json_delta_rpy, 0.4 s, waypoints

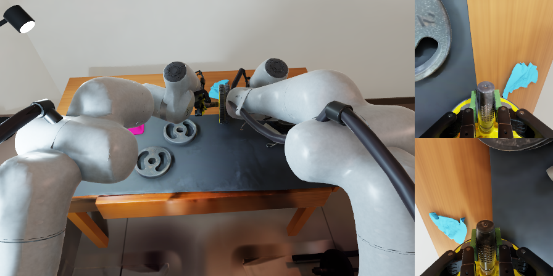R 799 -150 78, 47 12 -88, -88 -1 -47, 26. L 799 23 78, 48 -21 -85, 88 3 48, 25. Camera -2 -2 859, 63 1 -78, 0 -100 -1

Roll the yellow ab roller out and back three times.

{"right": {"position": {"x": -80.5, "y": -3.7, "z": -10.1}, "rotation": {"roll": -0.7, "pitch": 3.8, "yaw": 1.0}, "grip": 0.00}, "left": {"position": {"x": -85.4, "y": -4.1, "z": -8.2}, "rotation": {"roll": 0.3, "pitch": 4.4, "yaw": 0.2}, "grip": 0.00}}
